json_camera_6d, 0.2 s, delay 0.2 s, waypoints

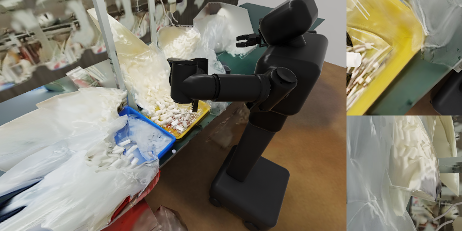R 428 -515 1252, -93 0 37, 26 -69 67, 94. L 121 -40 1035, 1 70 72, 0 72 -70, 31. Camera 765, 0 -69 -72
{"right": {"position": [0.428, -0.515, 1.252], "rotation": [-0.258, -0.721, -0.643, 0.265, -0.693, 0.671], "gripper": 0.094}, "left": {"position": [0.121, -0.040, 1.035], "rotation": [1.000, -0.003, -0.006, -0.002, 0.716, -0.698], "gripper": 0.031}}

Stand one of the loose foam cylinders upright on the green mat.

{"right": {"position": [0.428, -0.515, 1.252], "rotation": [-0.258, -0.721, -0.643, 0.265, -0.693, 0.671], "gripper": 0.094}, "left": {"position": [0.121, -0.034, 1.041], "rotation": [1.000, 0.004, -0.009, -0.009, 0.718, -0.696], "gripper": 0.031}}
